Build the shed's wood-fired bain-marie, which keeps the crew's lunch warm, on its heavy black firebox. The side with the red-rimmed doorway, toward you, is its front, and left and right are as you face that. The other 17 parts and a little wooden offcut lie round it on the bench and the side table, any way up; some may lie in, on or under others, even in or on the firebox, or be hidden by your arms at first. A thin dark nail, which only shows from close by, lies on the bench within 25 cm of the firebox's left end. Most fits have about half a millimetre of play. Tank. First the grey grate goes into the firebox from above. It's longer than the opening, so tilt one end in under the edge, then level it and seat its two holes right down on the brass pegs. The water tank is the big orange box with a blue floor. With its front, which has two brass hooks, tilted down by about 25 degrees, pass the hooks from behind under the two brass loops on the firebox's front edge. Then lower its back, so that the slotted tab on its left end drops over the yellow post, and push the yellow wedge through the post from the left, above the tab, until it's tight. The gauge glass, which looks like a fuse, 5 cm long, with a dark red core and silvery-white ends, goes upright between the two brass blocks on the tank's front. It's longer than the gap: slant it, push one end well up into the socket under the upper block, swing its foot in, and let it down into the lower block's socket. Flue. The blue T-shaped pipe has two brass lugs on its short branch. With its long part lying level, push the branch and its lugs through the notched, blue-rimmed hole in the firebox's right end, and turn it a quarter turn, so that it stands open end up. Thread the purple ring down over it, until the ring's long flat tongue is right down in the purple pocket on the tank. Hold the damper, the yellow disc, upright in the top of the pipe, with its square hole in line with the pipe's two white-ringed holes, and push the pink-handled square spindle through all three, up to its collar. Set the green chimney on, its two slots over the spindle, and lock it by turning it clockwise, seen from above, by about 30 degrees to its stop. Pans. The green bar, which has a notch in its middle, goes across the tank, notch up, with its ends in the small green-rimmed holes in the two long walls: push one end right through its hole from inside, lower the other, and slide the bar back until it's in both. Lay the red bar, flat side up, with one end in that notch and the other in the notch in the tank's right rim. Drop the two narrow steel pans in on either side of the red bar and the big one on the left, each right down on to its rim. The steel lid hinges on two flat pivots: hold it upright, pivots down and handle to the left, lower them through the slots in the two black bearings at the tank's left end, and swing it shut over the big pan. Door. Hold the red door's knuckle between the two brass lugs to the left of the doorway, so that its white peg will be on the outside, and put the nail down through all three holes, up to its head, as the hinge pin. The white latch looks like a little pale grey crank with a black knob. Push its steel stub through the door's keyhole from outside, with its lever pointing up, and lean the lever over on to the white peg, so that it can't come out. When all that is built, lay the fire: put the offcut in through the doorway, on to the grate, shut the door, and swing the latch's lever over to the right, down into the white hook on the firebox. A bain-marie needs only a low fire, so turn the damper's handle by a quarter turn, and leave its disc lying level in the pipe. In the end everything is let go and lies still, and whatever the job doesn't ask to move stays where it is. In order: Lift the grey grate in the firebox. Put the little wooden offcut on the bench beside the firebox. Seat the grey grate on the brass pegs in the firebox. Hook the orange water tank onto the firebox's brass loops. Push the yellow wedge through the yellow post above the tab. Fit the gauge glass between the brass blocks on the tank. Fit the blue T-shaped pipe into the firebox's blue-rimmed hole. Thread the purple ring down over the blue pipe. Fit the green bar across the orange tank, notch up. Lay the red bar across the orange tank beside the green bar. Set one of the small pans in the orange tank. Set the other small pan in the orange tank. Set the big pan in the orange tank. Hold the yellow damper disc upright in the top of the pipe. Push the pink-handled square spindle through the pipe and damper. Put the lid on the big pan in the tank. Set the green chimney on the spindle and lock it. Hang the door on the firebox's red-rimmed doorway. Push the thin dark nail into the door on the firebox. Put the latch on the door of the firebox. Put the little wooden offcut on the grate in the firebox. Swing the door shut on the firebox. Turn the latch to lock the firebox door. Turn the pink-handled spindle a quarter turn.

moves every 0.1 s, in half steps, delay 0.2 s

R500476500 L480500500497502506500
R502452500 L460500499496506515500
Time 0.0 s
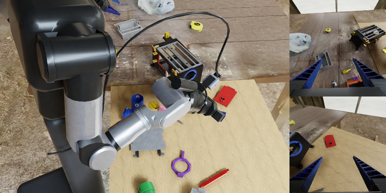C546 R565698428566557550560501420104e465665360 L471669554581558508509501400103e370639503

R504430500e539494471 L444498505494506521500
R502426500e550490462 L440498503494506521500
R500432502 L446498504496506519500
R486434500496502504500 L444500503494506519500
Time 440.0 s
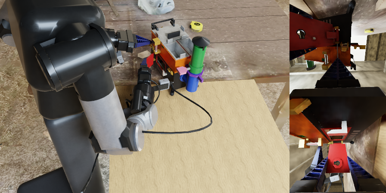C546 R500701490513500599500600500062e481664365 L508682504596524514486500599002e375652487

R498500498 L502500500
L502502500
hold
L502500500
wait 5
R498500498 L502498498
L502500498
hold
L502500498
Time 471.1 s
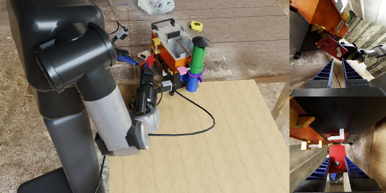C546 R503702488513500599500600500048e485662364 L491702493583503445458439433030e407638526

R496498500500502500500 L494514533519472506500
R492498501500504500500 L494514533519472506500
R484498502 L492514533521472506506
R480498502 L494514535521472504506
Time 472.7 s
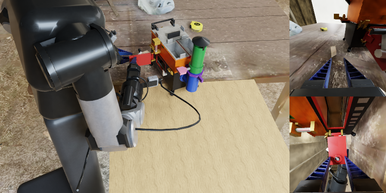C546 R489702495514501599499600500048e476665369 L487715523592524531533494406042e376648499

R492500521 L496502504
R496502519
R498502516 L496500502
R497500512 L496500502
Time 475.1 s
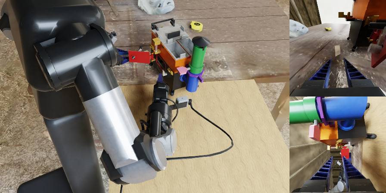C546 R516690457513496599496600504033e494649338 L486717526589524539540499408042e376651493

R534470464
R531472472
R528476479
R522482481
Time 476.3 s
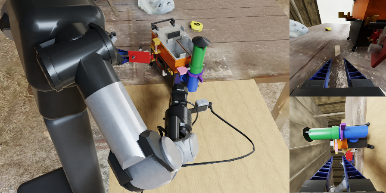C546 R529680445513496599495600505033e501638330 L486717526589524539540499408042e376651493

R510496501
R508496501
R504498500
hold
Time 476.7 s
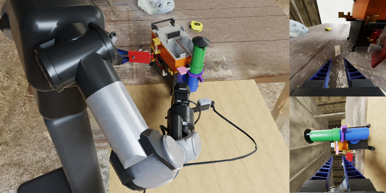C546 R531679445513496599496600505033e502638331 L486717526589524539540499408042e377651493

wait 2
L513504507
L525508511
L534508514
L532508512
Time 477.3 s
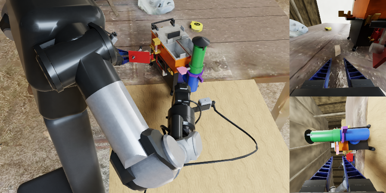C546 R532679445513496599496600505033e502638331 L486717527589524539540499408042e377651493

L525506511
L519504510
L515504508
L515504506
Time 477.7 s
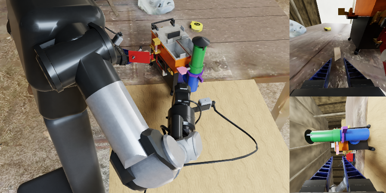C546 R532679445513496599496600505033e502638331 L492719529589524539540499408042e382654494

L513504505
L510502503
L508502501
L508502503
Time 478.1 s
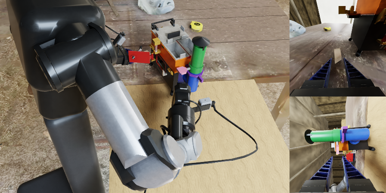C546 R532679445513496599496600505033e502638331 L495720531589524539540499408042e385655495

L508502503
L508502503
L506500501
hold
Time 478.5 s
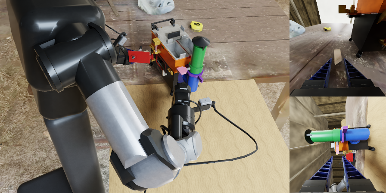C546 R532679445513496599496600505033e502638331 L497720531589524539540499408042e386656495

hold
hold
L502500500500500500460
L502500500500500500460
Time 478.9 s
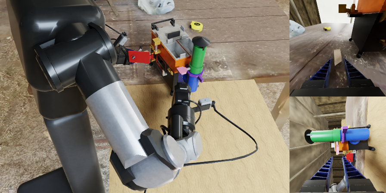C546 R532679445513496599496600505033e502638331 L497720531589524539540499409042e387656495

L500498500500500500473
L500498500500500500477
L500500500500500500477
L500500500500500500477
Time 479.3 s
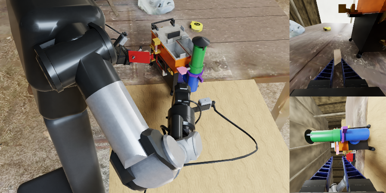C546 R532679445513496599496600505033e502638331 L497720531589524539540499408024e386656495

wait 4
L485482496498504500490
L471464493498508500490
L455440491500514498490
L448422484498518498490
L445414474500520498490
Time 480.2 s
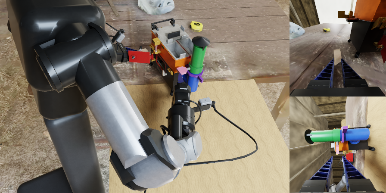C546 R532679445513496599496600505033e502638331 L493715531591524535536498407024e381651498

L446410468498520496490
L456414451498520496490
L464418436500520496490
L482438432500516496490
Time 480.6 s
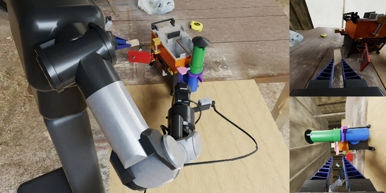C546 R532679445513496599496600505033e502638331 L482697525595522522523497403024e368634507

L496456434500512496490
L502462435500510496490
L502478462e486496484
L513496460500508498490e498514486
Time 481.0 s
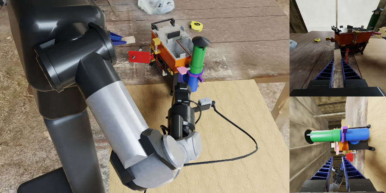C546 R532679445513496599496600505033e502638331 L479686513597519512513497401024e363624509

L526504447500512498490
L532506434500516498490
L539518441500514498490
L545532450500514498490
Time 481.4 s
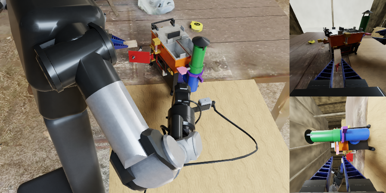C546 R532679445513496599496600505033e502638331 L482684504598519506507497400024e362626506

L545538456500514500490
L527524475500508500490
L530526480500496500490
L542536477498490500490
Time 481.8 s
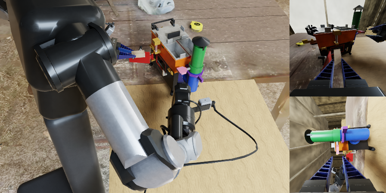C546 R532679445513496599496600505033e502638331 L491690492598517495496497400024e369636505

L546532477498490498490
L531522488500492498490
L526520495500484500490
L528520499500478500490
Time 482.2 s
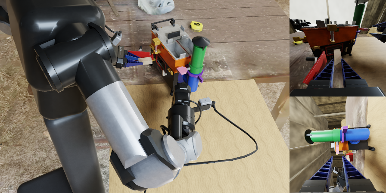C546 R532679445513496599496600505033e502638331 L499696488599517501501496400024e373647494

L522518499498478500490
L512514503500486500490
L508512501500488500490
L510512501500486500490e515514440
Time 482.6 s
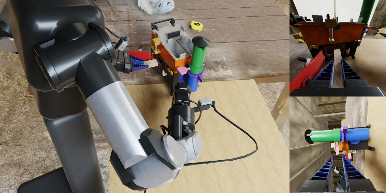C546 R532679445513496599496600505033e502638331 L504699487598516514514496401024e376655478

L510510501498488500490e515512442
L506510503498490500490
L506508503500490500490
L506510499500492500490
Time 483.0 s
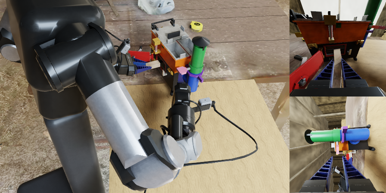C546 R532679445513496599496600505033e502638331 L507700487596515522523496403024e379657468

L506508501500492500490
L506506499500494502490e512504468
hold
L498504502
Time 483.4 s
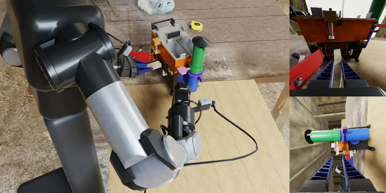C546 R532679445513496599496600505033e502638331 L509701487595515527528496404024e382658463

hold
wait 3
L502502502
L506502501
L510500503
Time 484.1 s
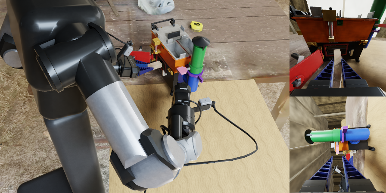C546 R532679445513496599496600505033e502638331 L509702488595516528529496404024e383659461

L512498503
L510498503
L510500503502500500490
L512500503
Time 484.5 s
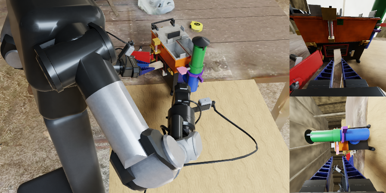C546 R532679445513496599496600505033e502638331 L510702488594516528529496405024e384659460

L510498503
L510498503
L510500503
L512500503502502500490
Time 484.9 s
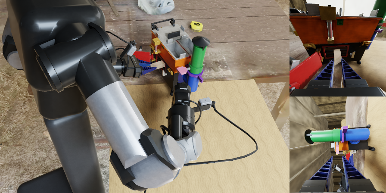C546 R532679445513496599496600505033e502638331 L512702489594516529529497405024e386660460

L510500503
L508500503
L508500503
L510498503
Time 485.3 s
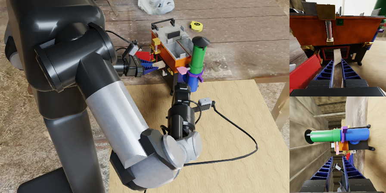C546 R532679445513496599496600505033e502638331 L514702489595516528529497404024e388661461

L510498501
L510500501
L510500503502502500490
L512498503
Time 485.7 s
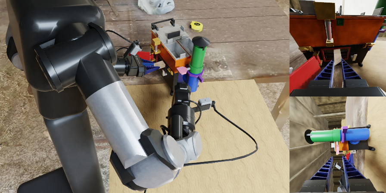C546 R532679445513496599496600505033e502638331 L516702490595516528529497404024e389661461

L510500503e509502493
L510500503
L509500505
L510498503
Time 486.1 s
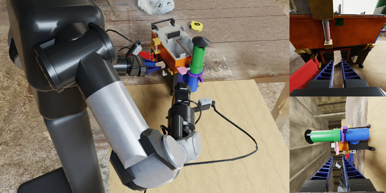C546 R532679445513496599496600505033e502638331 L518702490595515527528498404024e391662461

L510498501502500500490
L510500503
L510500503
L512498503
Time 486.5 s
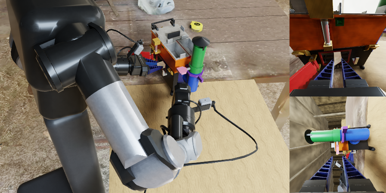C546 R532679445513496599496600505033e502638331 L519702491595516527528499404024e393663460

L510498501502502500490
L510498503
L510500503
L510500503
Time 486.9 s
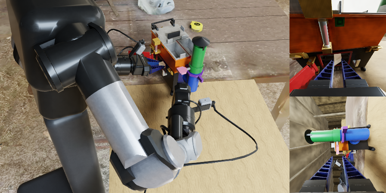C546 R532679445513496599496600505033e502638331 L521702492595515527528499404024e394663460

L510500503
L510500503
L510502501
L508502499
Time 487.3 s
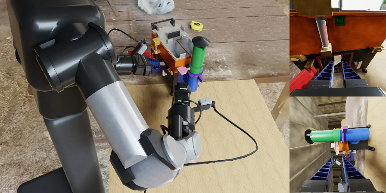C546 R532679445513496599496600505033e502638331 L523703492595515527527500404024e396664461

L506502501
L508504503
L506502501
hold
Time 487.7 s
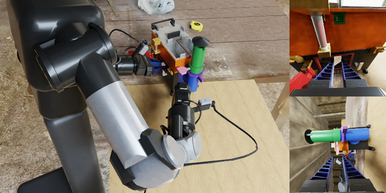C546 R532679445513496599496600505033e502638331 L524704492595515527527500404024e397664462

hold
hold
L500498502500500500514
L500498502500500500506
hold
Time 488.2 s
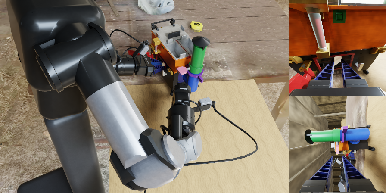C546 R532679445513496599496600505033e502638331 L525704492595515527527500404024e398664462

hold
hold
hold
hold
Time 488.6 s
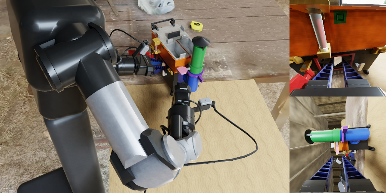C546 R532679445513496599496600505033e502638331 L525704493595515527527500404030e397664462

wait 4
L481496494
L460490489
L441494481498498500500
L433494478496498498500
L443498480494498499500
L451472510496504498471
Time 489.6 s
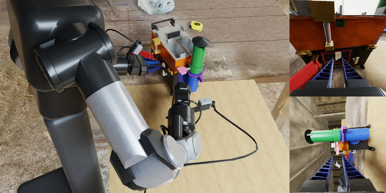C546 R532679445513496599496600505033e502638331 L516702491595515528528499404030e390662461

L452442534496510496471
L454426556497512494485
L463424559497512494500
L465426563497516494500
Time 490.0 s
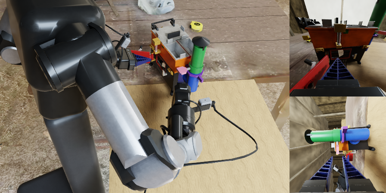C546 R532679445513496599496600505033e502638331 L507696493596515525526495403000e379657465

L463428561497518492500
L462440557497526492500
L464452551495534493500
L463482545496536498500
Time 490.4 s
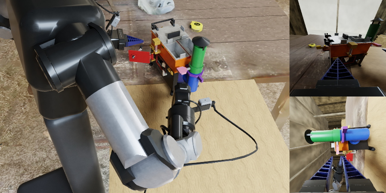C546 R532679445513496599496600505033e502638331 L499681506598511514515490402000e368645490

L462504541496536504500
L464526540497534510500
L469538542497534512500
L479558525498528514500
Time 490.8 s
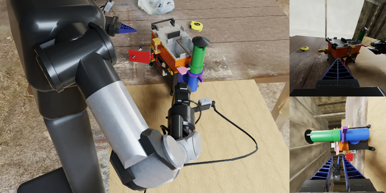C546 R532679445513496599496600505033e502638331 L490675516599508485487484402000e377618525

L491572511500522518500
L496558500500514514500
L504548496501508510500
L504548485499506508500
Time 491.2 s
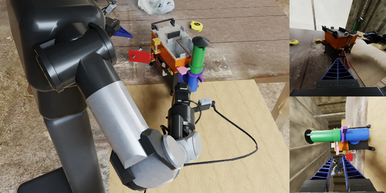C546 R532679445513496599496600505033e502638331 L487686519593517467470479407000e387617531

L506544485499504508500
L505536491499504506500
L501524494
L501520494500502504500
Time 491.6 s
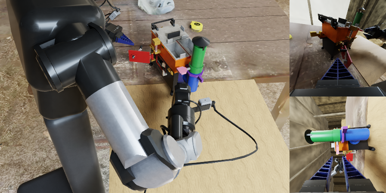C546 R532679445513496599496600505033e502638331 L488695517590522463468477408000e390621531

L501518494
L501516494500502504500
L500516496
L500512496
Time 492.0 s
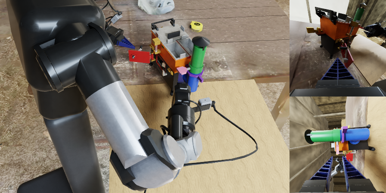C546 R532679445513496599496600505033e502638331 L489698516589524461467476409000e392624530

L500512496498502504500
L500514496
L500512498
L498508498
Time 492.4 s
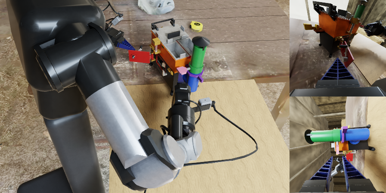C546 R532679445513496599496600505033e502638331 L489700515588525460466475409000e393625530

L498502500
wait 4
L495502491
L493502479
L494500481
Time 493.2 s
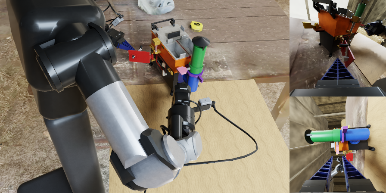C546 R532679445513496599496600505033e502638331 L489701514588526460466475409000e394626530

L496498486
L496498480490492499500
L492498469478486499500
L491500461473486497500
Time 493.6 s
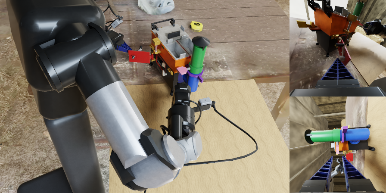C546 R532679445513496599496600505033e502638331 L488701510588525461467474409000e392626529

L496500462473486497500
L500500464473484497500
L502500464473484497500
L504500463475484497500
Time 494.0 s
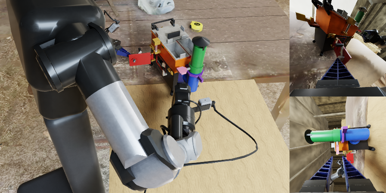C546 R532679445513496599496600505033e502638331 L487701503593517466476458413000e388631525

L508500465475484497500
L512502466473484497500
L514500468474484499500
L517500470474484499500
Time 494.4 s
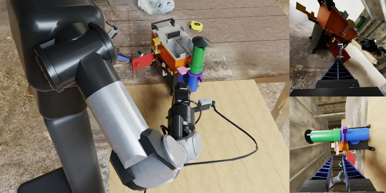C546 R532679445513496599496600505033e502638331 L489702495596510475485443420000e385637519

L519500472473484497500
L523502475475484497500
L524504479476484499500
L526504481474484499500
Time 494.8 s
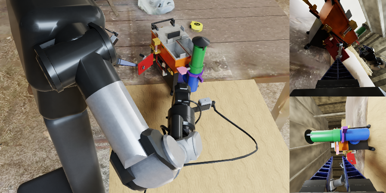C546 R532679445513496599496600505033e502638331 L493701489599504484492428431000e384644512

L528502481473484497500
L533502486475484497500
L533502490476484499500
L535500492474484499500
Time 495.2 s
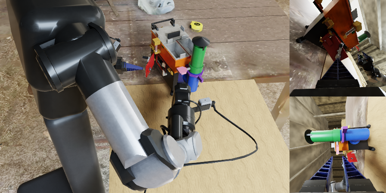C546 R532679445513496599496600505033e502638331 L499702484600500495497417445000e386651504

L534500494475484497500
L520502498486490498500
L518502502488492499500
L521500506484490500500
